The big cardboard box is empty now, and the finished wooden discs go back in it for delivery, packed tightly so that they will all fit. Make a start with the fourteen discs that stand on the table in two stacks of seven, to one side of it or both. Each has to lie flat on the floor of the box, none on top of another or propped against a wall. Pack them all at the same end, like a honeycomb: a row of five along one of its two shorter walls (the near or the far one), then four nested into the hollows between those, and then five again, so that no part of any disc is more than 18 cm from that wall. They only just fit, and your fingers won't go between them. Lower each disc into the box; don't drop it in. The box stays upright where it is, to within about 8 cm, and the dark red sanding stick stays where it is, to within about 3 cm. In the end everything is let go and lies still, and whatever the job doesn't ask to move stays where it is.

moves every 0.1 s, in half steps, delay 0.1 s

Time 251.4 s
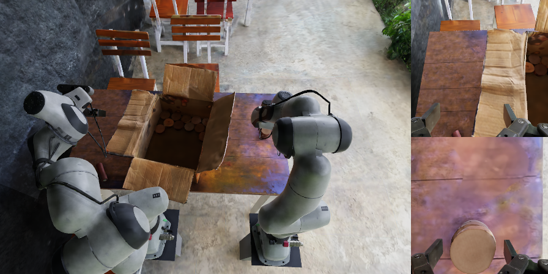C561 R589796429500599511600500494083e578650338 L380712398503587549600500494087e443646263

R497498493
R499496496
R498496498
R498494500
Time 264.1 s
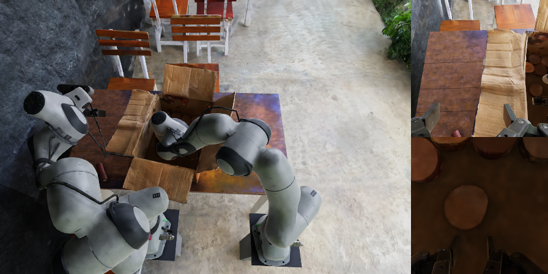C561 R451802404502599511600499492037e532671339 L380712398503587549600500494087e443646263

R485508513
R488508510
R493508507
R496506501
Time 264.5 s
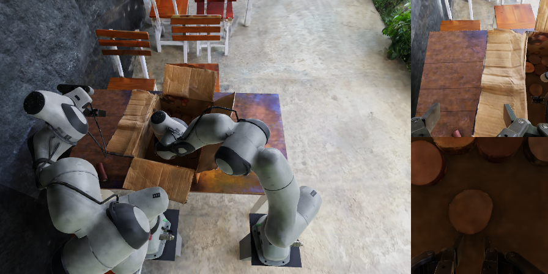C561 R449803406501599511600500492032e531672340 L380712398503587549600500494087e443646263

hold
R501498494
R503496494
R503496494
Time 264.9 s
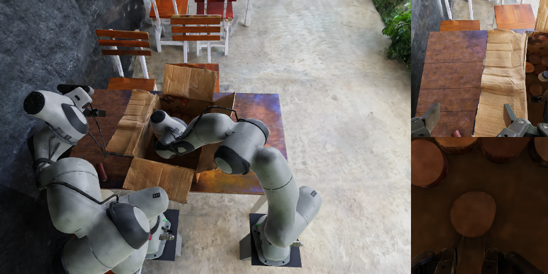C561 R448803406501599510600500493032e531673341 L380712398503587549600500494087e443646263

R502498521
R502500545
R501502569
R498506583
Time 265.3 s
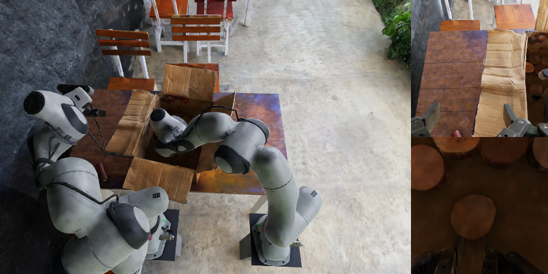C561 R449802409501599510600499494032e531674342 L380712398503587549600500494087e443646263

R494510572
R491512557
R487512536
R486510522
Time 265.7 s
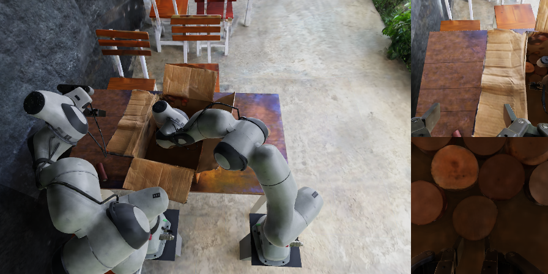C561 R450803420502599511600499494032e532679346 L380712398503587549600500494087e443646263

R490506512
R494506509
R494494487500500502536
R496484467500500502536
